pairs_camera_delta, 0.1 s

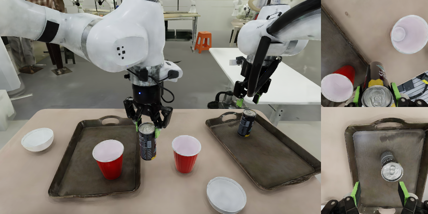R 343 -15 766, -1 84 54, 95 -16 27, 73. L -37 70 576, -1 84 55, 91 24 -34, 53. Camera 576, 1 -84 -54

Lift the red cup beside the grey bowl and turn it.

R: position x=-46 y=+15 z=-29 rotation rx=+0.0 ry=-5.1 rz=-3.9 grip=-26 | L: position x=-20 y=-37 z=-3 rotation rx=-0.4 ry=-2.5 rz=-1.5 grip=-12
